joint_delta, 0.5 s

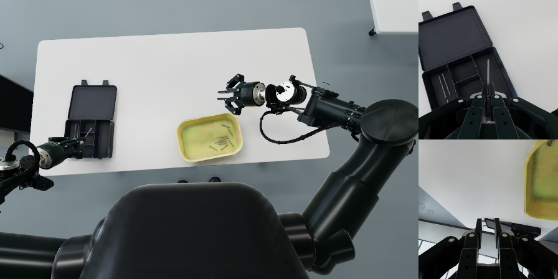R joints 82 -41 -22 85 62 4 -21, 412 -116 164, 28 65 -71, -96 17 -22, 20. L joints -93 74 56 -101 -91 4 8, 299 395 126, 44 -24 -86, -46 -89 1, 5. Camera 135 -49 935, 16 -1 -99, -8 -100 0

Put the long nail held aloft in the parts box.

R488475502423501548437499 L616493490602380422558495
